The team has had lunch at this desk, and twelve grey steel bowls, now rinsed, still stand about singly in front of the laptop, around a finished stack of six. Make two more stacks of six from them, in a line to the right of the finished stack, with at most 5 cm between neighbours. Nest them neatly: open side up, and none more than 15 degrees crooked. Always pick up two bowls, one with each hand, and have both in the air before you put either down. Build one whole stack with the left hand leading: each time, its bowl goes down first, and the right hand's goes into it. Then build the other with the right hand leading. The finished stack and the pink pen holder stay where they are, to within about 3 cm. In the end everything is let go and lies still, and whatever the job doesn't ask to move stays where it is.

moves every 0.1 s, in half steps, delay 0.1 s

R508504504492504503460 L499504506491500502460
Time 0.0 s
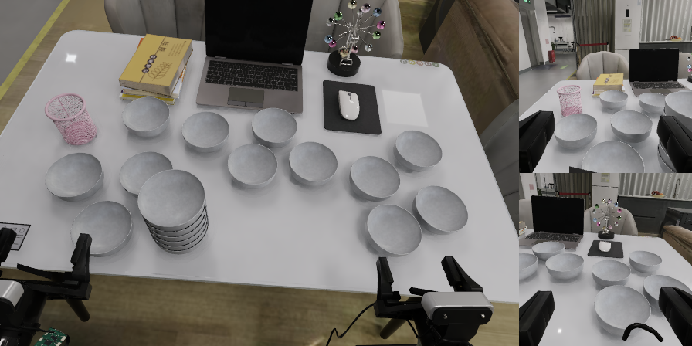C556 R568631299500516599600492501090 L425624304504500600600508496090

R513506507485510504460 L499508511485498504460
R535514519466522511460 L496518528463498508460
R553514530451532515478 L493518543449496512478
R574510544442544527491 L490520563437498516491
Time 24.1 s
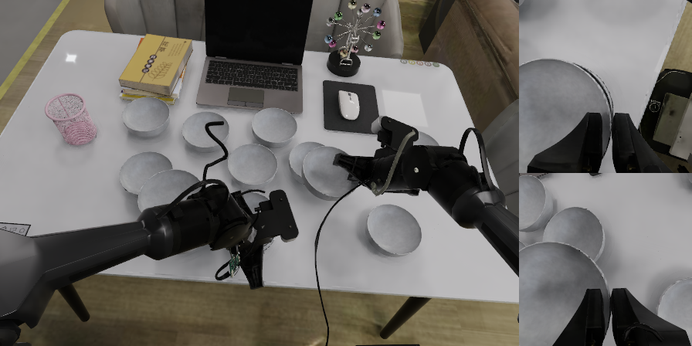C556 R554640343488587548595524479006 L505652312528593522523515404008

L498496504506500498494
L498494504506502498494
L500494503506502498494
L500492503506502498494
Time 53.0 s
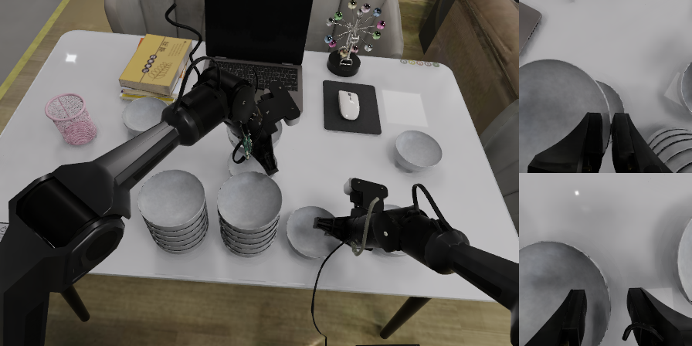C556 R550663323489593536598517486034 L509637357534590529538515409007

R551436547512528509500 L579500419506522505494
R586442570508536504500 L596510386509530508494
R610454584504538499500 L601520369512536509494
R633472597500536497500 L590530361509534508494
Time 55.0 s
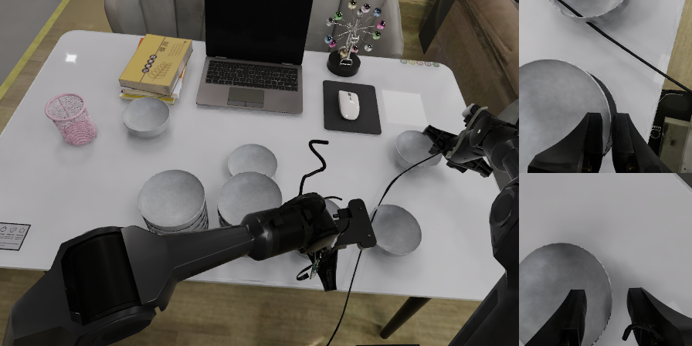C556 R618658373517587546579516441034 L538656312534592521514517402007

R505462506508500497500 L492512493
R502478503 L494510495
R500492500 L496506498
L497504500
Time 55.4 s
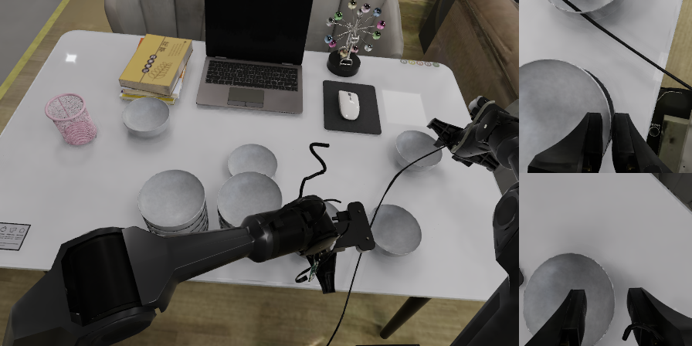C556 R619653374518585549579517441034 L538657311533592520513517402007

hold
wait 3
L501498502500498500528
L501496502500498500528
L499484508498494497520
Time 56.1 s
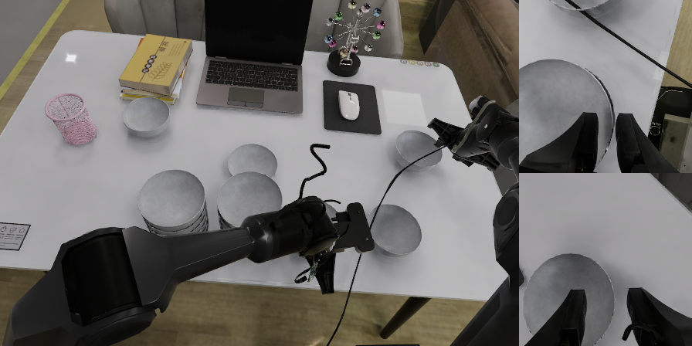C556 R619653374518585549579517441034 L537657311532592520513517402023

L497472512496492495500
L486442538494480489500
L475416562492470483500
L459406597490458477500
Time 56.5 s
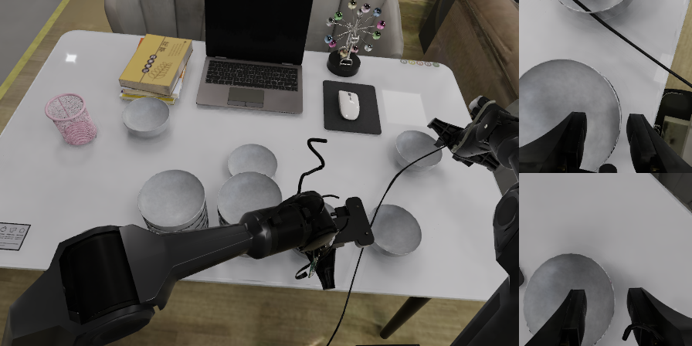C556 R619653374518585549579517441034 L536653316533592522520516403034

L446410620489450476500
L427434634486442475500
L413452640483438478500
L400470635484440479500
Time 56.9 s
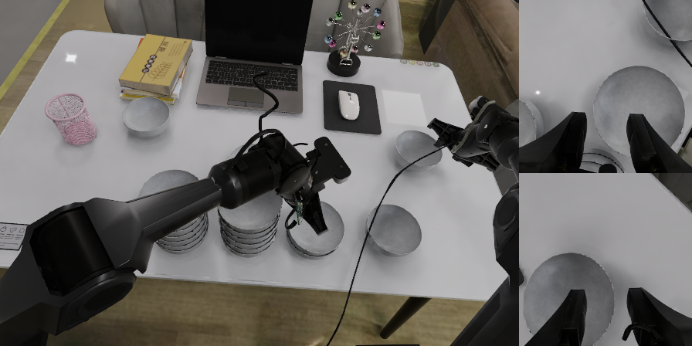C556 R619653374518585549579517441034 L525642338536589528550507414034

L392482631487444483500
L380500620489452489500
L375510614494458492500
L368518604500466500500
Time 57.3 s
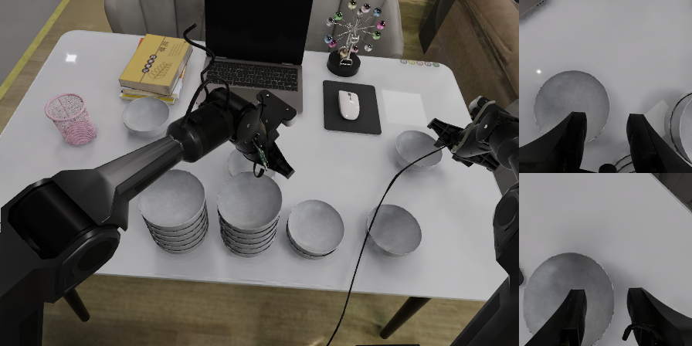C556 R619653373518585549579517441034 L508641357533588534571500430034

L364526599504472505500
L361532594507478510500
L356534595510482513500
L352534596513484513500
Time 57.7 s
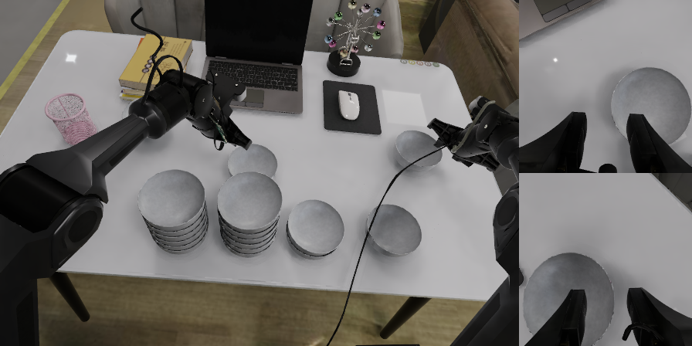C556 R619653373518585549579517441034 L485646373524589540582503444034

L352530596514484512500
L363526590514486512500
L372520583516486511500
L407506566515490506500
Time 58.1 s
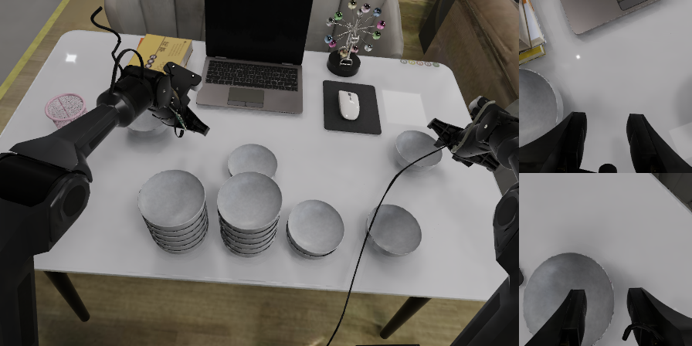C556 R619653373518585549579517441034 L461653387513588546587512452034

L435494550514494505500
L469486532511500501500
L489482521508502501500
L497480515508502501500
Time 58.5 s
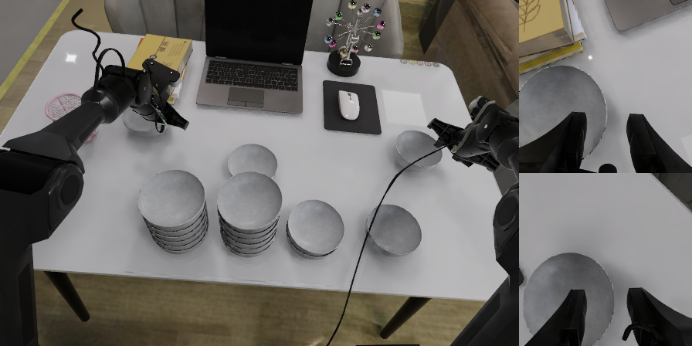C556 R619653373518585549579517441034 L450656393508587549588516456034

L498480514507502500500
L499482511507500500500
L499480511506500498500
L500484510
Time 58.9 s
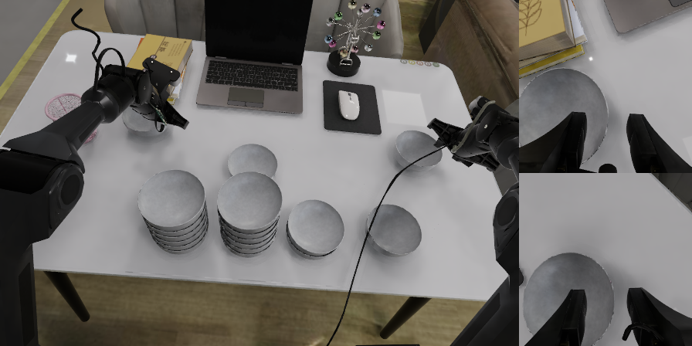C556 R619653373518585549579517441034 L450655394508586550588517456034

L500486507
L500492503
L500496500
hold
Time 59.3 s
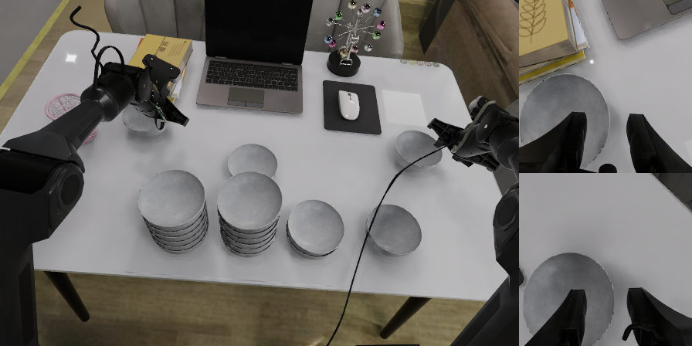C556 R619653373518585549579517441034 L450654395509585551588518456034

hold
R500510500 L498508501
R500518500 L497518502
R501540502 L496540505
R502558503 L497562502497498500500
R502560506 L499568498
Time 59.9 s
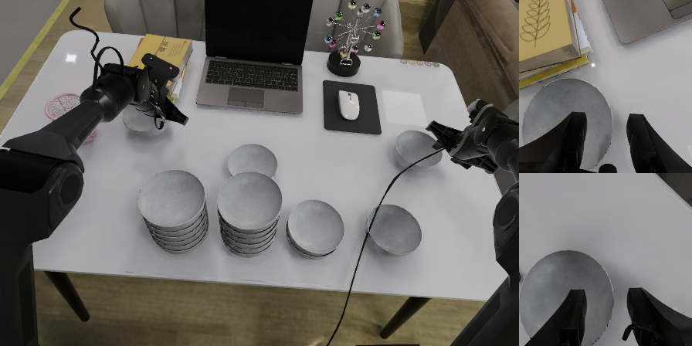C556 R619656373518585549579517441034 L450655396509584553588519456034

R502554503 L499560496
R502534503 L498540494
R501520504 L499524496
R501512504 L501516494
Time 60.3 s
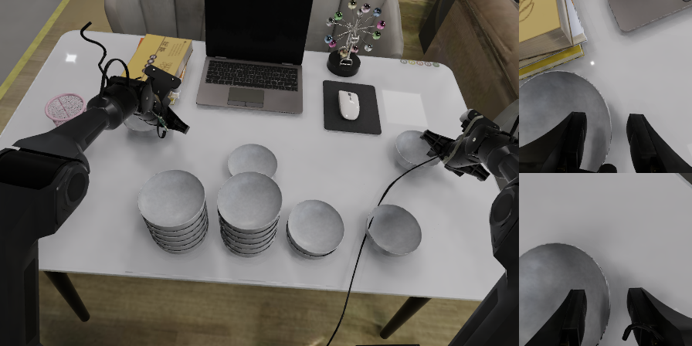C556 R619662373518585549579517441034 L450662396509585553588518456034

R500512503 L500516493
R500512503 L500516493
R501512502 L500516493
R501510502 L499512496
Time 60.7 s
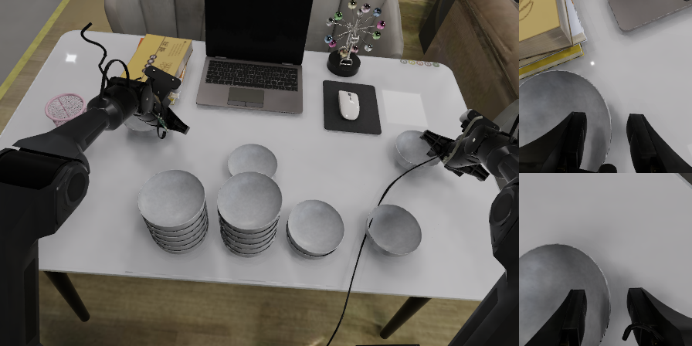C556 R619662373518585549579517441034 L450662396509585553588518456034

R500506500 L499510496
L500506497
hold
hold
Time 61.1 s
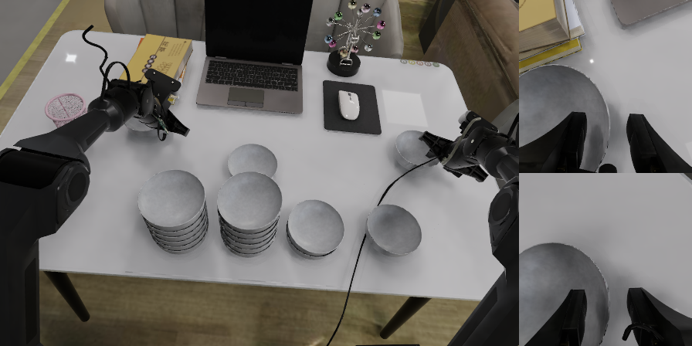C556 R619663373518585549579517441034 L450664395508585552588517457034

hold
R500500500498500501467 L500500500500500500466
R500500500498500501467 L500500500501500502466
R500500500498500501481 L500500500501500502481
